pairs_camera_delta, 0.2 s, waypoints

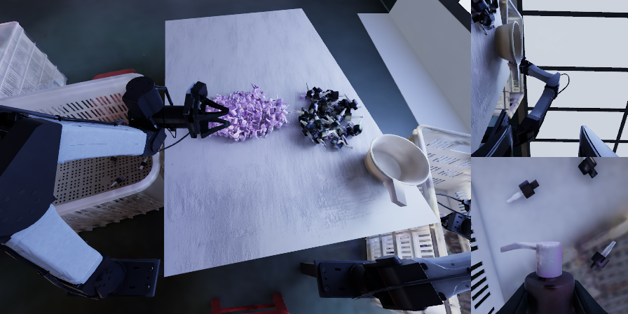R 794 251 709, 11 16 98, 89 42 -17, 29. L -29 -100 473, 100 1 1, 1 -47 -88, 46. Camera 572, 0 -46 -89

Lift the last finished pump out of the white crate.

R: position x=-44 y=-27 z=-66 rotation rx=+3.0 ry=-8.9 rz=+3.4 grip=-28 | L: position x=-2 y=-1 z=+1 rotation rx=+0.0 ry=-0.1 rz=-0.3 grip=+1
